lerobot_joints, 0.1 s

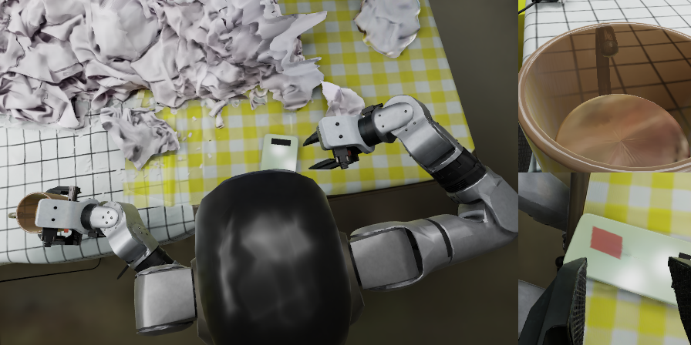R joints -11 -75 1 -32 39 27 69, 179 -111 151, -4 75 -67, 100 3 -2, 40. L joints 0 2 35 -25 -22 28 49, 176 411 86, 24 92 -30, 97 -25 3, 78. Camera 47 11 755, 19 -4 -98, -18 -98 0
{"right_j1.pos": -10.6, "right_j2.pos": -74.9, "right_j3.pos": 1.2, "right_j4.pos": -31.8, "right_j5.pos": 38.7, "right_j6.pos": 27.0, "right_j7.pos": 68.8, "right_grip.pos": 49, "left_j1.pos": 0.2, "left_j2.pos": 1.7, "left_j3.pos": 34.9, "left_j4.pos": -25.2, "left_j5.pos": -22.0, "left_j6.pos": 27.5, "left_j7.pos": 49.0, "left_grip.pos": 95}

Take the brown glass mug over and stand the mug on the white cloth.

{"right_j1.pos": -10.6, "right_j2.pos": -74.9, "right_j3.pos": 1.2, "right_j4.pos": -31.8, "right_j5.pos": 38.7, "right_j6.pos": 27.0, "right_j7.pos": 68.8, "right_grip.pos": 49, "left_j1.pos": -5.3, "left_j2.pos": 2.6, "left_j3.pos": 35.3, "left_j4.pos": -18.2, "left_j5.pos": -17.2, "left_j6.pos": 24.4, "left_j7.pos": 53.8, "left_grip.pos": 45}
